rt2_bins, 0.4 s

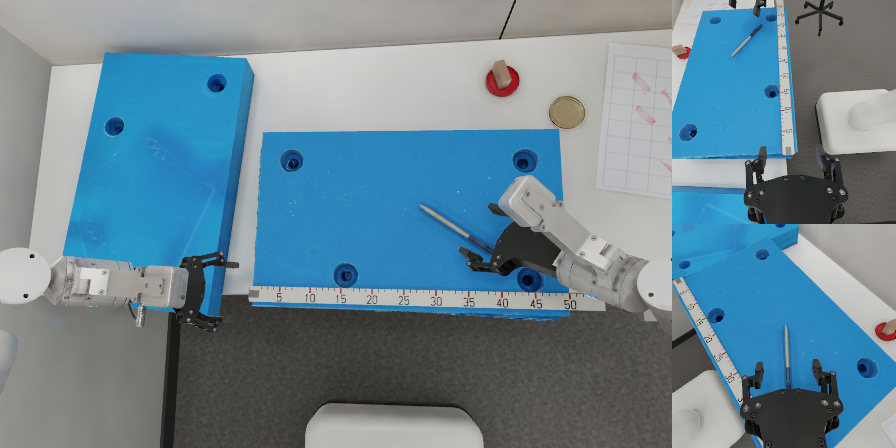R 579 -134 213, 40 58 -71, 82 -57 -1, 70. L 495 235 230, -2 -69 -72, -100 3 0, 70. Camera 460 4 894, 19 11 -98, 0 -99 -11

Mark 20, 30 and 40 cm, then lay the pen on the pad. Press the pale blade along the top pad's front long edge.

0 124 122 140 128 128 128 0 128 129 130 128 128 128 1
